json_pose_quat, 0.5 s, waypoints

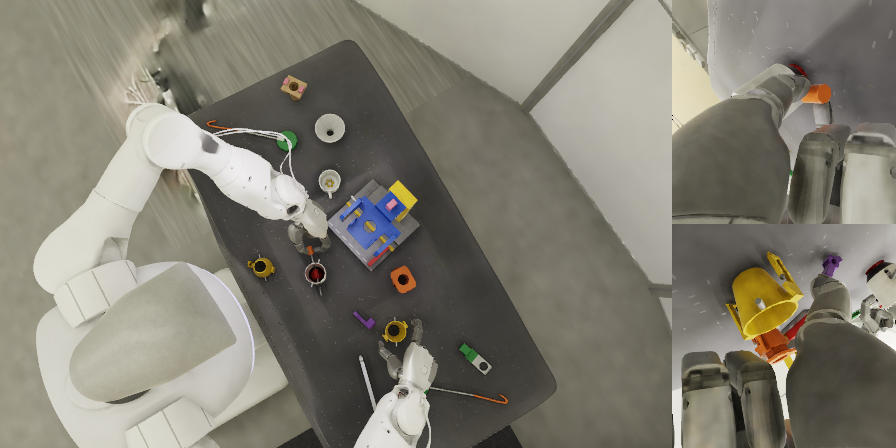R 474 -254 48, -1 50 -87, -100 -2 0, 90, tips -61 -46 198, -60 -151 196, -23 -77 97, -4 -81 91, 15 -88 82. L 386 61 41, -42 -40 -81, 91 -26 -34, 14, tips -41 86 194, -40 107 193, -21 75 100, -1 76 94, 18 83 84. Camera 385 -87 1322, 8 14 -99, 87 -50 0
{"right": {"position": [0.474, -0.254, 0.048], "rotation": [0.181, -0.691, 0.676, 0.182], "gripper": 0.090, "thumb": [-0.061, -0.046, 0.198], "index": [-0.060, -0.151, 0.196], "middle": [-0.023, -0.077, 0.097], "ring": [-0.004, -0.081, 0.091], "little": [0.015, -0.088, 0.082]}, "left": {"position": [0.386, 0.061, 0.041], "rotation": [0.023, 0.733, 0.609, -0.304], "gripper": 0.014, "thumb": [-0.041, 0.086, 0.194], "index": [-0.040, 0.107, 0.193], "middle": [-0.021, 0.075, 0.100], "ring": [-0.001, 0.076, 0.094], "little": [0.018, 0.083, 0.084]}}

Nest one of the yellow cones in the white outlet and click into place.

{"right": {"position": [0.474, -0.247, 0.036], "rotation": [0.182, -0.690, 0.676, 0.182], "gripper": 0.092, "thumb": [-0.061, -0.047, 0.198]}, "left": {"thumb": [-0.041, 0.085, 0.194]}}
